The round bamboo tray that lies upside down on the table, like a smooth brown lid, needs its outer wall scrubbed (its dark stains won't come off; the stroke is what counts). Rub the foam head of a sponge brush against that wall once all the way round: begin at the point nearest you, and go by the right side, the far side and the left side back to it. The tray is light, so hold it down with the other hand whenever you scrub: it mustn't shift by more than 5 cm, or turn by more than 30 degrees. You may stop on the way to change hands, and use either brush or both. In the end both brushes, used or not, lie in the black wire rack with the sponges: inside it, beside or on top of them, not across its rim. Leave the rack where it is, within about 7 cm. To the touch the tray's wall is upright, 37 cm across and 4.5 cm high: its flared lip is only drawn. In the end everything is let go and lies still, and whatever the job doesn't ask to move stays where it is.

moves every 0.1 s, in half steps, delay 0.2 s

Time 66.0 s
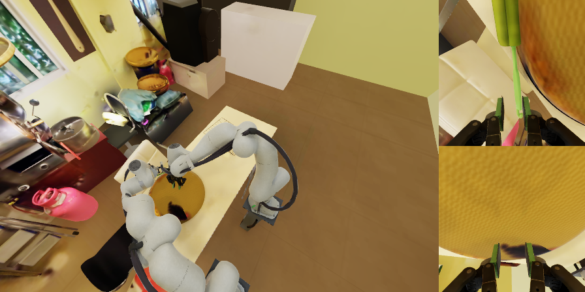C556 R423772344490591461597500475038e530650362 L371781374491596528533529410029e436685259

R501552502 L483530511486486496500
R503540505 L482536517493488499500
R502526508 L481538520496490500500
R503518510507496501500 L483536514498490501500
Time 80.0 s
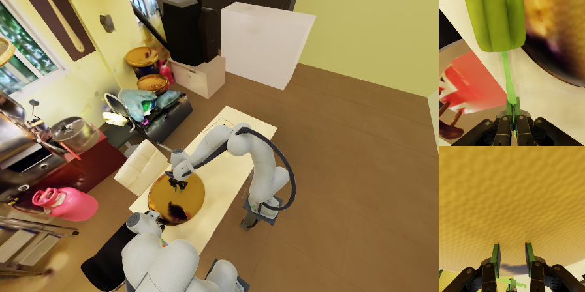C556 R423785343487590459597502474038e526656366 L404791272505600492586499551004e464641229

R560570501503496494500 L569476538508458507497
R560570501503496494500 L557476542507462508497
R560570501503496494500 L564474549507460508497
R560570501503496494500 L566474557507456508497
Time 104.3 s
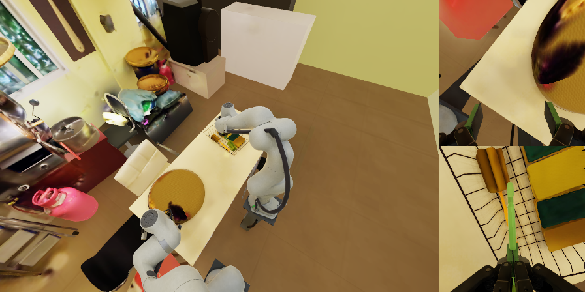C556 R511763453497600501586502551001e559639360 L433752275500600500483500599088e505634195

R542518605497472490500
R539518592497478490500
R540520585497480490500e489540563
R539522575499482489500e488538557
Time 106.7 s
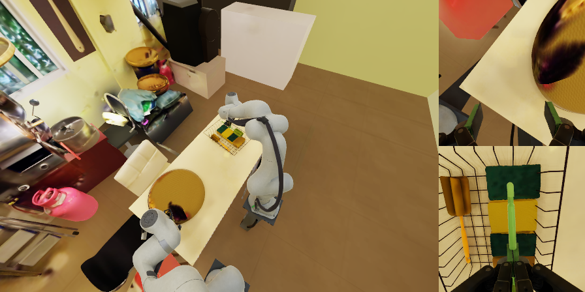C556 R520766482500600499568501574001e559651380 L433752275500600500483500599088e505634195

R500494496
R503496496
R504496495
R504496495
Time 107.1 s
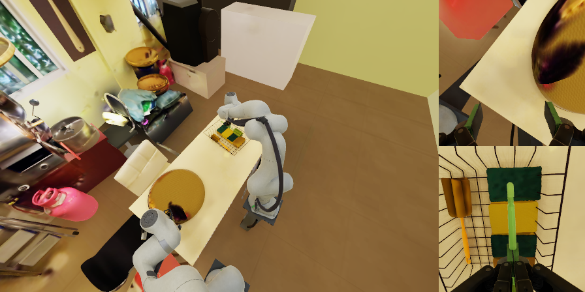C556 R519765482500600500568500574001e558651380 L433752275500600500483500599088e505634195

R502496495
R502496495
R502496495
R502496495
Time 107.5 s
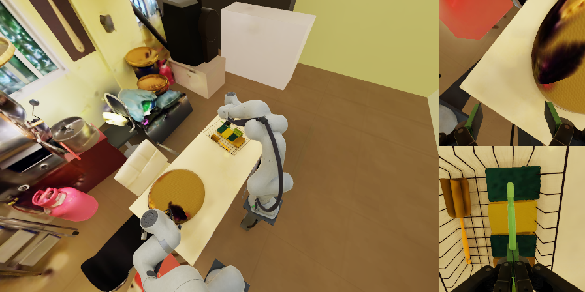C556 R520765482500600500568500573001e558651380 L433752275500600500483500599088e505634195

R502496495
R502498495
R502500495
R502502495
R500502496
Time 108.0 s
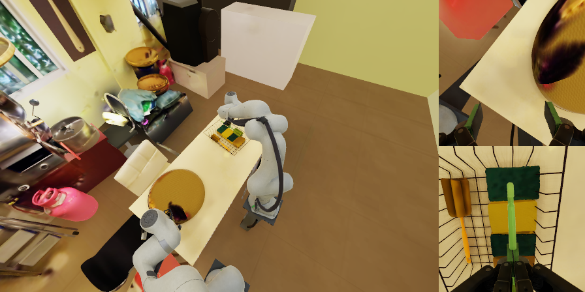C556 R520765482500600500568500573001e558651380 L433752275500600500483500599088e505634195

hold
hold
hold
hold
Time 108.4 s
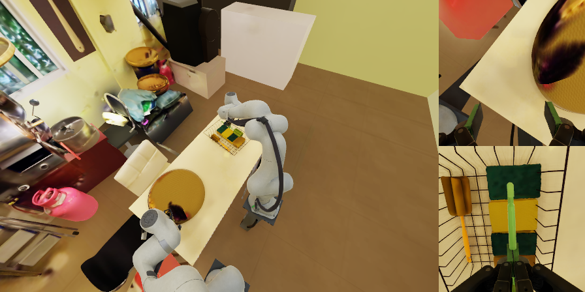C556 R520765482500600499568500573001e558650380 L433752275500600500483500599088e505634195

R502530504
R504560507
R504572511
R501584515
R499588519
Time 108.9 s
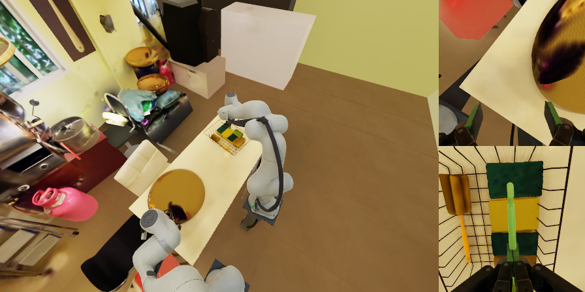C556 R521767481501600499568500573001e558651380 L433752275500600500483500599088e505634195

R495578521
R495568521
R494552519
R494542519
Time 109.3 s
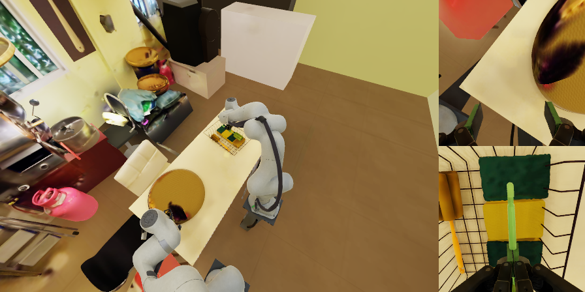C556 R521778480501600499568500573001e558654384 L433752275500600500483500599088e505634195

R494530519
R494524519
R494520519503500501526
R494518519503500501526
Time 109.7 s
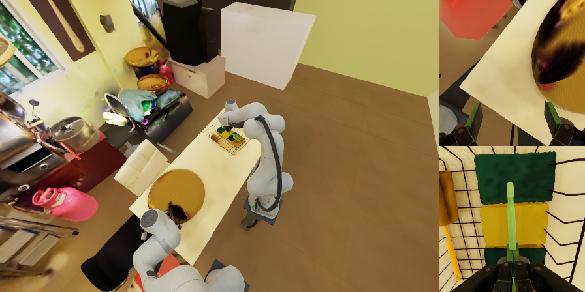C556 R521782480501600499568501573001e557655385 L433752275500600500483500599088e505634195

R495518516501500502525
R497512515501500502513
R498506513
R499500510
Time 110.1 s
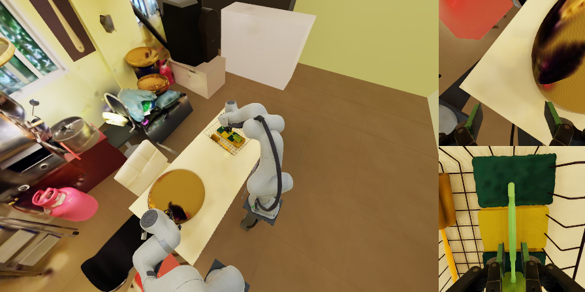C556 R521783481500600500568500573026e557656386 L433752275500600500483500599088e505634195

R498498505
hold
hold
R500498496
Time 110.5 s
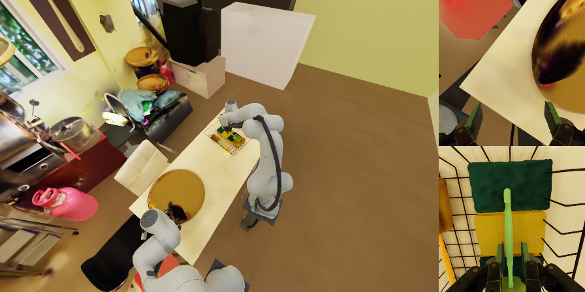C556 R521784483500600500568500573027e557658387 L433752275500600500483500599088e505634195

R500498496
R500456496
R500412496
R501372493498498501530
R501344486498498501530
R500334479496498502540
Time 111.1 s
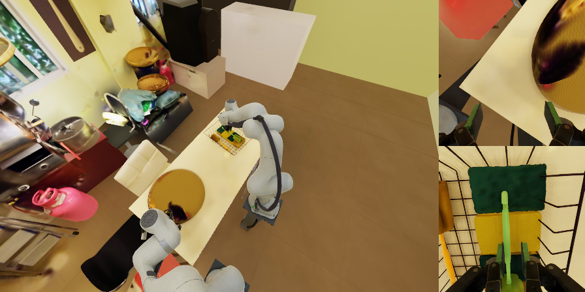C556 R521780485500600501568499573027e557656386 L433752275500600500483500599088e505634195

R498336476495498503540
R495386475496498505536
R494436476495498507524
R492480477493498508511
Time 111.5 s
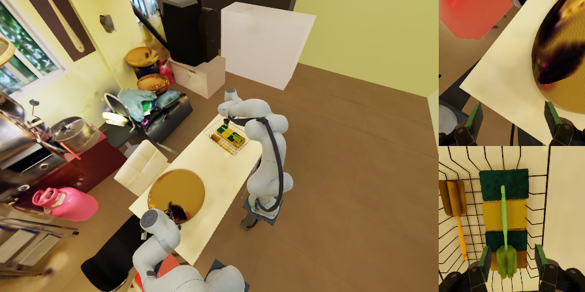C556 R522757486503600502568496573071e558650379 L433752275500600500483500599088e505634195

R492500477493498508500
R492502477493498508500
R491502480493498508500
R495500482495498507500
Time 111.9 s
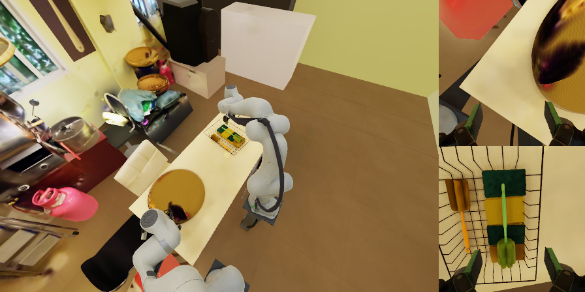C556 R522751485503600503568496573088e559648377 L433752275500600500483500599088e505634195

R497498486
R500496491
R501494493
R502494495
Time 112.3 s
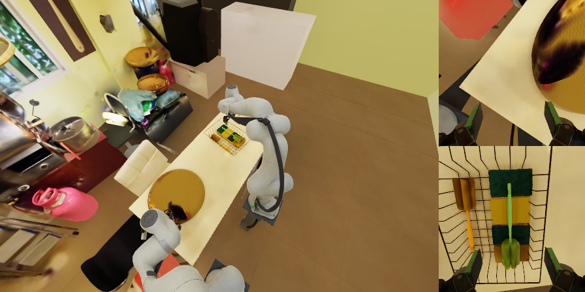C556 R521752484500600500568500574088e559648377 L433752275500600500483500599088e505634195

R502494495
R502494495
R501496497
hold
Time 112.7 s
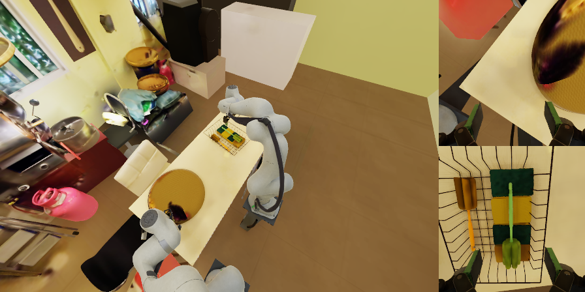C556 R521752483499600500568501574088e559647376 L433752275500600500483500599088e505634195

hold
hold
hold
hold
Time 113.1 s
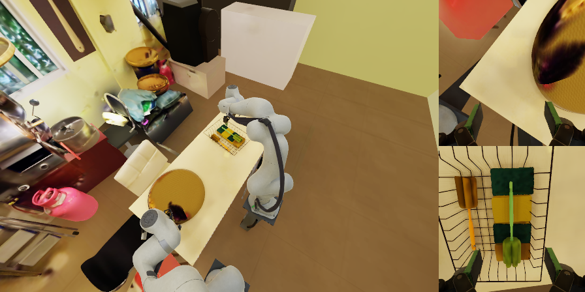C556 R521751482499600500567500574088e559647375 L433752275500600500483500599088e505634195

hold
hold
hold
hold
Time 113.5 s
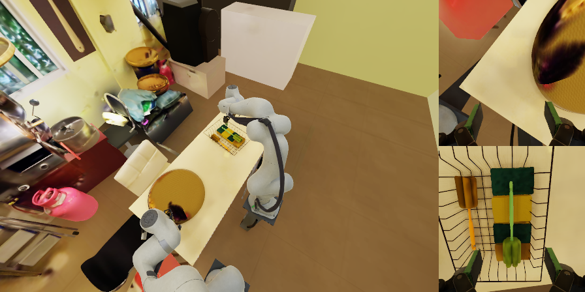C556 R521751482499600500567500574088e559647375 L433752275500600500483500599088e505634195

hold
hold
hold
hold
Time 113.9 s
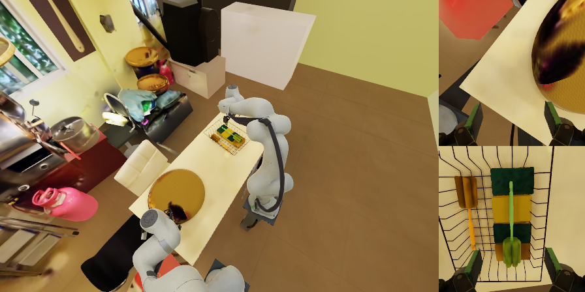C556 R521751482499600500567500574088e559647375 L433752275500600500483500599088e505634195

hold
hold
hold
hold
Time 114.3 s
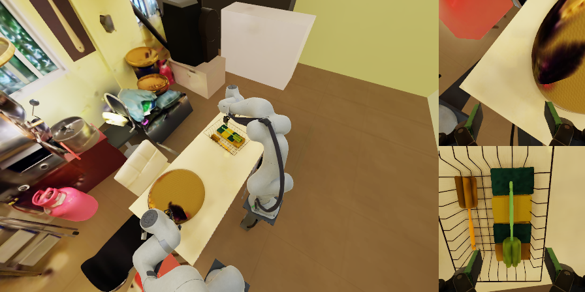C556 R521751482499600500567500574088e559647375 L433752275500600500483500599088e505634195

done
